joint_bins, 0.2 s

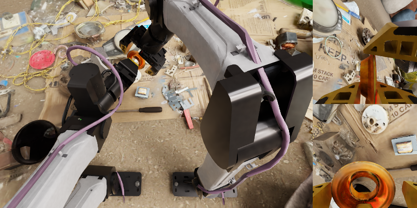R joints 20 106 96 -64 -27 54, 355 59 176, 9 51 -86, -48 -73 -48, 78. L joints -3 59 23 19 19 -54, 335 77 177, 89 -38 -28, 2 -55 83, 14. Camera 38 -9 573, 39 2 -92, 1 -100 -2

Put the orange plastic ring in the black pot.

124 127 137 116 126 123 210 142 95 129 87 137 131 23
